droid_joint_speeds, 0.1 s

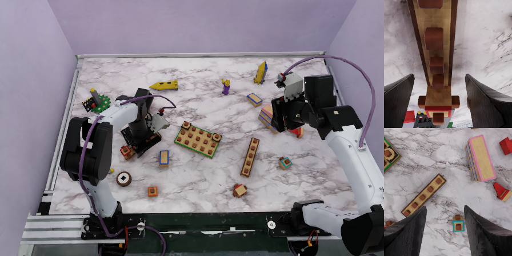R joints 8 66 65 -48 -12 -12, 286 -234 207, 61 30 -74, 42 -91 -2, 48. L joints -16 103 65 -53 -1 38, 278 254 21, -1 0 -100, -80 -60 0, 65. Camera -166 52 944, 50 -1 -87, -1 -100 0

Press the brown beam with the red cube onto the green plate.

[0.00, 0.00, 0.00, 0.00, 0.00, 0.00, 0.43, 0.00, 0.01, 0.01, 0.00, 0.00, 0.00, 0.24]
